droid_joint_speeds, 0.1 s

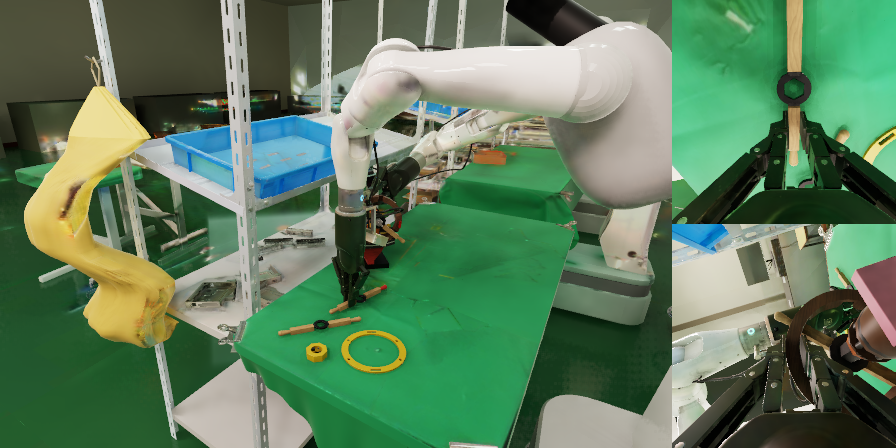R joints 92 -61 -91 30 -6 -79 75, 438 64 235, 9 98 -19, -25 -17 -95, 16. L joints -124 67 128 -67 72 59 -17, 409 225 19, -1 1 -100, -94 34 1, 12. Camera 2 988 551, 47 -81 -35, -86 -51 0

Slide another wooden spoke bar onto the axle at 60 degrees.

[0.00, 0.00, 0.00, 0.00, 0.00, 0.00, 0.00, 1.00, -0.21, -0.34, -0.09, -0.46, -0.10, -0.08, -0.16, 1.00]
